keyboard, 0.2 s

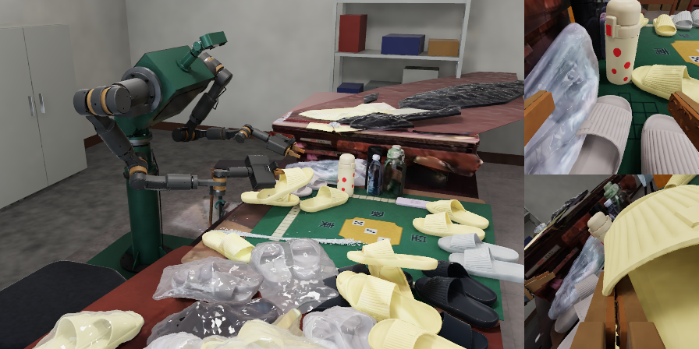R 84 679 1895, 88 14 45, 28 62 -74, 0. L 177 691 2178, 89 34 -32, -33 0 -94, 72. Camera 853, 0 34 94, 100 0 0

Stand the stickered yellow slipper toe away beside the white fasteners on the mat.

R> a2 f1 s4 i1 e7 j1 x1
